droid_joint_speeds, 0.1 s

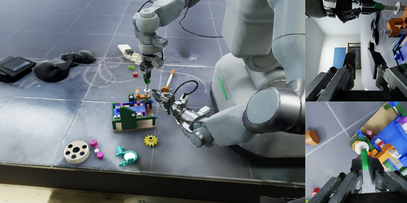R joints -30 56 -30 99 -45 3 -84, 380 -101 171, 3 7 -100, 55 83 7, 11. L joints 43 -38 59 -85 49 7 -52, 349 58 227, 62 -79 0, 0 0 -100, 20. Camera 368 863 873, -1 -76 -65, -100 2 0

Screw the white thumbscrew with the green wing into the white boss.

[0.15, 0.14, -0.18, -0.23, 0.05, -0.06, -0.13, 1.00, 0.00, 0.00, 0.00, 0.00, 0.00, 0.00, 0.00, 0.81]
